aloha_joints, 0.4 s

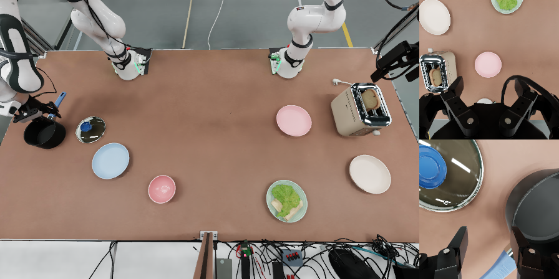R joints -15 3 -20 -138 3 141 -68, 412 -808 132, 2 -1 -100, 52 -85 2, 51. L joints -3 -3 -1 -81 0 80 -5, 519 497 556, 4 0 -100, 2 -100 1, 87. Camera 822 26 940, -33 -1 -94, 0 100 -1
[-0.057, -0.057, -0.019, -1.413, 0.002, 1.396, -0.092, 1.00, -0.261, 0.061, -0.343, -2.402, 0.047, 2.469, -1.186, 0.58]

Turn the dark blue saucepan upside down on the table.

[-0.057, -0.057, -0.019, -1.413, 0.002, 1.396, -0.092, 1.00, -0.286, 0.152, -0.352, -2.309, 0.080, 2.447, -1.234, 0.57]
